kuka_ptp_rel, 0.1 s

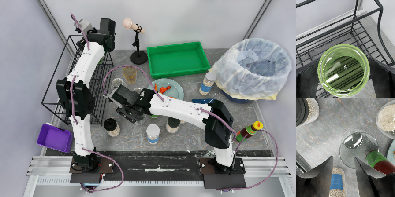R joints 65 115 100 -47 5 3, 210 112 133, 29 39 -87, 86 -50 7, 36. L joints -12 123 124 -53 -61 -50, 516 334 260, 47 79 -39, 86 -50 3, 74. Camera -115 15 860, 50 3 -87, 1 -100 -3

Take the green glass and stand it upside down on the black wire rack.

R: PTP_REL {A1 0.15, A2 0.03, A3 -2.05, A4 2.46, A5 0.02, A6 -0.12}
R: GRIP(35.8)
L: PTP_REL {A1 0.28, A2 -0.76, A3 -2.73, A4 2.62, A5 -0.53, A6 0.50}
L: GRIP(32.7)
